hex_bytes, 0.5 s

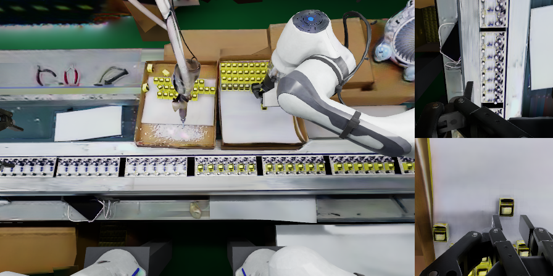R 199 710 356, 0 100 -1, -100 0 -4, 28. L -486 561 147, 0 100 0, 0 0 100, 88. Camera 762, 0 96 29, 100 1 0

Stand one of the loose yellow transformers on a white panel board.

8797FE85D8007F07F6A63800800800800800800000
